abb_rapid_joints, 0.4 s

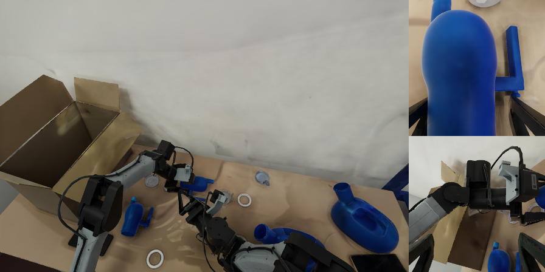R joints 53 95 31 62 20 65, 309 6 195, 84 55 -3, 21 -37 -90, 86. L joints -22 140 111 -45 34 79, 456 26 35, 2 -61 -79, -96 22 -19, 77. Camera -42 -52 864, 69 0 -73, 0 -100 0
T_ROB_R: MoveAbsJ [53.1,94.8,31.4,62.0,19.8,65.3], vmax, fine, tool0;
T_ROB_R: g_MoveTo 86.2;
T_ROB_L: MoveAbsJ [-21.6,139.7,111.3,-44.6,34.1,79.3], vmax, fine, tool0;
T_ROB_L: g_MoveTo 76.6;

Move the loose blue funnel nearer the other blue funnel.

T_ROB_R: MoveAbsJ [46.9,86.2,29.5,51.0,18.7,55.1], vmax, fine, tool0;
T_ROB_R: g_MoveTo 86.6;
T_ROB_L: MoveAbsJ [-19.3,135.3,111.3,-50.1,34.5,80.8], vmax, fine, tool0;
T_ROB_L: g_MoveTo 77.1;
